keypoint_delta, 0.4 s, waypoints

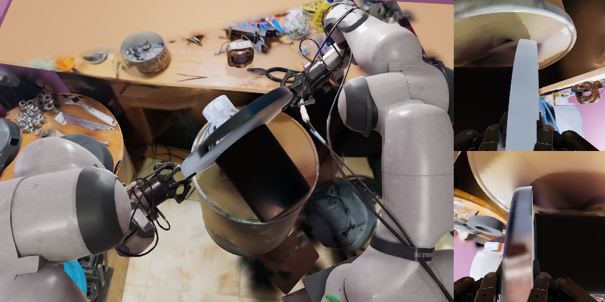R 182 906 610, -76 47 -46, 61 24 -76, 36. L -119 938 378, 68 35 65, -60 -24 76, 35. Camera 998, 0 90 43, 100 0 0

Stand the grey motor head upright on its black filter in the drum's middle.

R499499501521509473478492527 L499500501521509475479492528
